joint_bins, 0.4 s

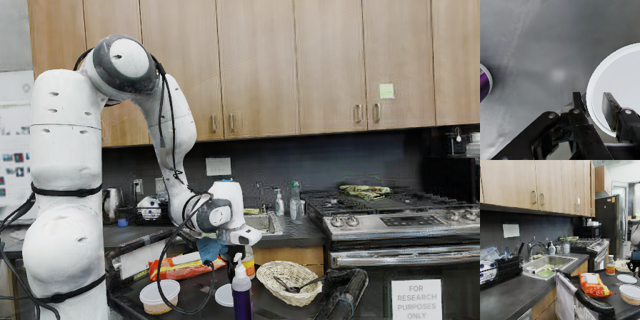R joints -24 2 12 -158 -3 163 28, 382 -80 34, 0 0 -100, 62 78 0, 27. Camera -174 -537 459, 81 59 -3, 59 -81 -7

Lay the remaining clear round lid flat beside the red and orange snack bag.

131 136 124 129 121 135 133 79
